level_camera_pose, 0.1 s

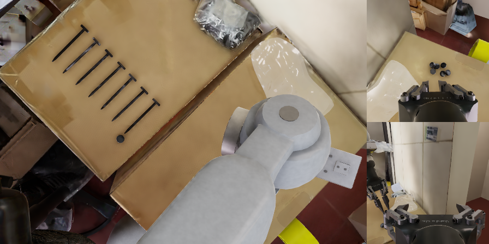R 482 524 -184, -25 25 93, 97 0 26, 102. L 274 638 -91, 43 89 -15, -32 0 -95, 22. Camera 729, 12 99 -6, 99 -12 0
R620631204475525593597500526102 L568660227543589485468500405022

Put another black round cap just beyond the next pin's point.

L568660227543589486468500405023
